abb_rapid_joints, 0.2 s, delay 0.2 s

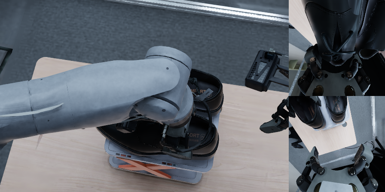R joints 15 -36 -1 -87 5 -36 73, 488 -219 338, 14 37 -92, 95 -33 1, 120. L joints -9 -78 5 -79 -175 30 67, 422 -58 263, -1 -24 -97, 99 -11 2, 95. Camera 189 -7 1048, 36 6 -93, 16 -99 0
T_ROB_R: MoveAbsJ [15.3,-35.9,-1.0,-87.3,5.2,-36.5,72.9], vmax, fine, tool0;
T_ROB_R: g_MoveTo 120.3;
T_ROB_L: MoveAbsJ [-8.7,-78.4,4.7,-78.9,-175.2,29.7,67.2], vmax, fine, tool0;
T_ROB_L: g_MoveTo 94.6;

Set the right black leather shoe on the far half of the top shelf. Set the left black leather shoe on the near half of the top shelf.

T_ROB_R: MoveAbsJ [17.7,-35.9,-5.0,-87.3,6.0,-36.6,70.9], vmax, fine, tool0;
T_ROB_R: g_MoveTo 120.4;
T_ROB_L: MoveAbsJ [-4.2,-79.5,1.9,-77.1,-172.3,30.2,69.2], vmax, fine, tool0;
T_ROB_L: g_MoveTo 69.8;
